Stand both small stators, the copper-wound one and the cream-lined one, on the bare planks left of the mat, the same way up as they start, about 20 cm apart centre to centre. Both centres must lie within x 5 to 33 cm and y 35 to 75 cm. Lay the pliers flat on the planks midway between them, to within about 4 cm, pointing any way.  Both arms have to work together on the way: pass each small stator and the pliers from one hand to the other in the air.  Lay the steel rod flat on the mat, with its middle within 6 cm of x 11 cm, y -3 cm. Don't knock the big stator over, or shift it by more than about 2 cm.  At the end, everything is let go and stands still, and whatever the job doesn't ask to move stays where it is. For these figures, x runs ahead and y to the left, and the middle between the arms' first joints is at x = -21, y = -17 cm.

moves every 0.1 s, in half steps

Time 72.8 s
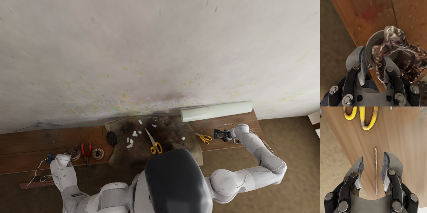C566 R618830329473596510517495598033e636719262 L316822286466591523523484596026e390739218

R585524492492498483500 L448518479500484502490
R585526490492500483500e493520509 L459522486500488502490
R579526490493500485500e493522509 L478520496500494500490
R567526489493500487500 L490514501
R555522489493500489500 L492506503
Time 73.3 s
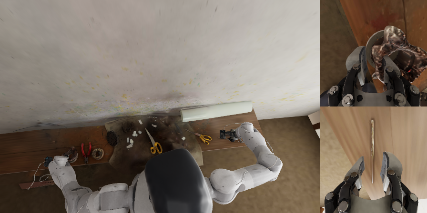C566 R633834330482598505513497599032e634723265 L310828283465592520516485597026e390741224

R547518491495502489500 L492498503
R546518486495502489500 L494494501
R540516486495500491500 L494494503
R533514487495500493500 L494494503
R531512487497502494500 L494494503
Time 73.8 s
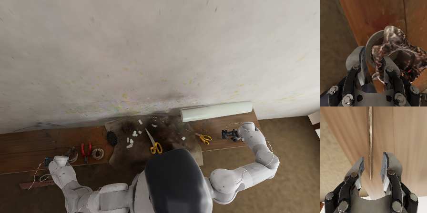C566 R639836330486599504512498599032e633724268 L310828283465592520516485598026e390741225

R527510487497502494500 L494494501
R527510487497500494500 L494494501
R527512487497500494500 L496494502
R529512487497502494500 L496494502
R523510486496502496500 L496494502
